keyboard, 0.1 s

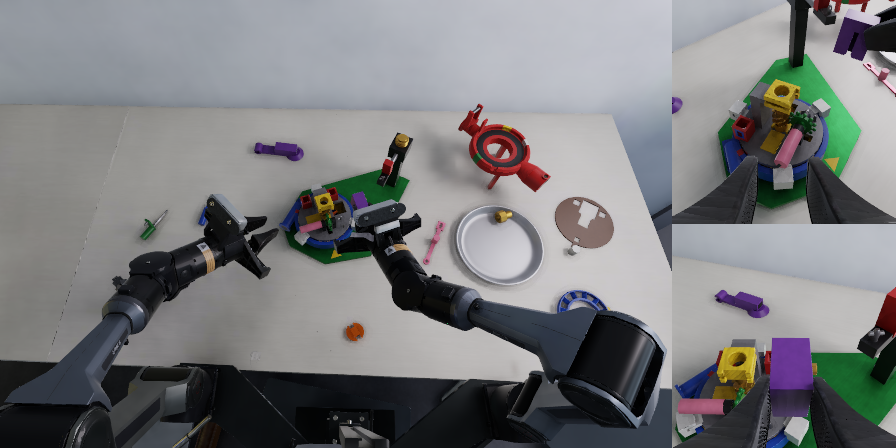R 53 682 343, -32 43 84, 94 3 34, 22. L -133 679 306, 63 51 59, 68 2 -73, 27. Camera 871, 0 91 42, 100 0 0

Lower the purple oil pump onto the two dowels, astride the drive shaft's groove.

R> a7 f15 w5 k1 l1 x12
